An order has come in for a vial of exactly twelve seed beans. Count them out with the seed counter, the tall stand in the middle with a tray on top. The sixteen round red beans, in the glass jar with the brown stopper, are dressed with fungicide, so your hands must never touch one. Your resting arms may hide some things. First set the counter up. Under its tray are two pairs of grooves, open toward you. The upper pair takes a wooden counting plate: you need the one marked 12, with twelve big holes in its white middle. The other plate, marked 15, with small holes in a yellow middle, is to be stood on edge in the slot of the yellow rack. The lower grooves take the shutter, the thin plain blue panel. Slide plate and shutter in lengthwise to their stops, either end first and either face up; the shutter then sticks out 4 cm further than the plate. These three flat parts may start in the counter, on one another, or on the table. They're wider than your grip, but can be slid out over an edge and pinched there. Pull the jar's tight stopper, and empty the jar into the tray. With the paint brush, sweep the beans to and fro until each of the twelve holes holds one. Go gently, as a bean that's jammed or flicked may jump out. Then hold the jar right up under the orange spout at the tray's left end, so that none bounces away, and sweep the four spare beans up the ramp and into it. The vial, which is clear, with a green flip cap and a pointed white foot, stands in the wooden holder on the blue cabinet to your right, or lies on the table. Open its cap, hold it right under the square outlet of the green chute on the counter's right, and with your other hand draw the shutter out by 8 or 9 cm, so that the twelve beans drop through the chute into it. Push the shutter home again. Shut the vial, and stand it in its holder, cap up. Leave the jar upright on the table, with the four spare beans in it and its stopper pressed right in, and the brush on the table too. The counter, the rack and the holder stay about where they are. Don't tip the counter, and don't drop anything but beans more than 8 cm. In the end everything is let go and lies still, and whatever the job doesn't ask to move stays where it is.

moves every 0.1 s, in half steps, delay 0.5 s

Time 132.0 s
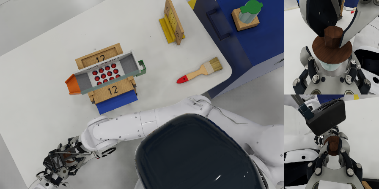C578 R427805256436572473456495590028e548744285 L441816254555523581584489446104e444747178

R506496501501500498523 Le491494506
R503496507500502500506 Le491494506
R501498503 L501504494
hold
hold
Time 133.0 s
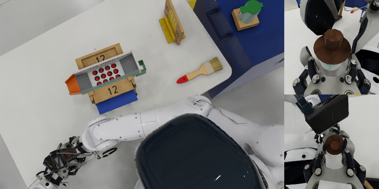C578 R428805256438573473456496590053e548744285 L441816254555523581584489446104e443746178

R510464506
R520430510
R546434529505512510540
R571458542509522515540
R601486546509526515535
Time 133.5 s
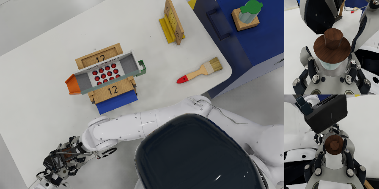C578 R428805256437573473456496590053e551745286 L441816254555523581584489446104e443746178

R605488544508526517516
R607492543508526517506
R605490544510528518500e628524500
R606492542511528516500e625518489
R607492543508530517500
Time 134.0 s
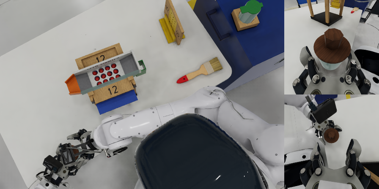C578 R442792266429569487471488595095e566749294 L441816254555523581584489447104e443746178

R604492549508530517500
R603494550508530517500
R600496551508530517500
R599498553508530517500
R595498555507530516500
